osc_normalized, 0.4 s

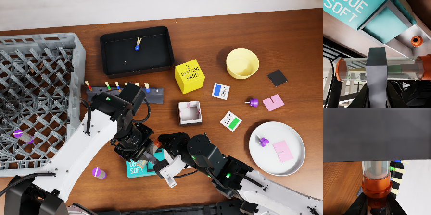R 220 -1 131, 57 66 -49, 33 37 87, 19. L 172 48 152, -33 -37 -87, 74 -67 0, 16. Camera 21 11 915, 36 -2 -93, -8 -100 -1

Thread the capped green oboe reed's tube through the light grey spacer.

[0.001, 0.001, 0.002, 0.000, 0.000, 0.000, 0.68, 0.049, -0.045, 0.005, 0.000, 0.000, 0.000, 1.00]
